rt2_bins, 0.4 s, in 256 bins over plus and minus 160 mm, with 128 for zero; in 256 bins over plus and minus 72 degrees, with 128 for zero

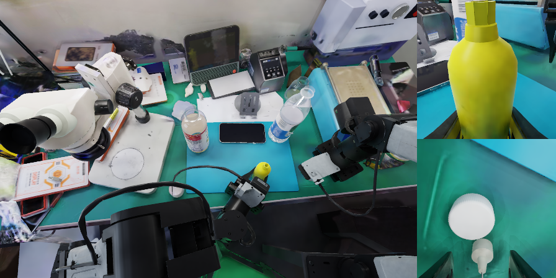R 260 -290 25, 0 0 -100, 88 48 0, 44. L 227 -100 41, 82 -57 -10, -57 -82 -1, 35. Camera 78 31 596, 42 2 -91, 4 -100 -1

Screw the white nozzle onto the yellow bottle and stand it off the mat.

0 127 128 124 128 128 128 138 128 128 128 128 128 128 176
